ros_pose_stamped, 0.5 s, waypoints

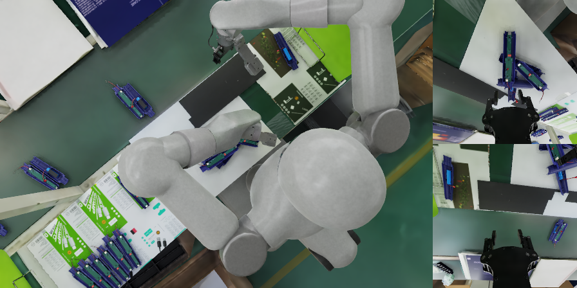R 460 -126 215, 0 0 -100, -13 99 0, 56. L 254 37 107, 15 10 -98, -64 77 -2, 52. Camera 187 141 1274, 5 -4 -100, -64 -77 0
right_pose: {position: {x: 0.4596, y: -0.1260, z: 0.2154}, orientation: {x: -0.066, y: 0.998, z: -0.001, w: 0.002}}
right_gripper: {position: 0.0559}
left_pose: {position: {x: 0.2539, y: 0.0366, z: 0.1073}, orientation: {x: -0.341, y: 0.936, z: 0.022, w: 0.086}}
left_gripper: {position: 0.0519}

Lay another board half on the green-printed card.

right_pose: {position: {x: 0.4595, y: -0.1258, z: 0.2153}, orientation: {x: -0.066, y: 0.998, z: -0.001, w: 0.002}}
left_pose: {position: {x: 0.2457, y: 0.0295, z: 0.1082}, orientation: {x: -0.314, y: 0.945, z: 0.021, w: 0.088}}
left_gripper: {position: 0.0524}
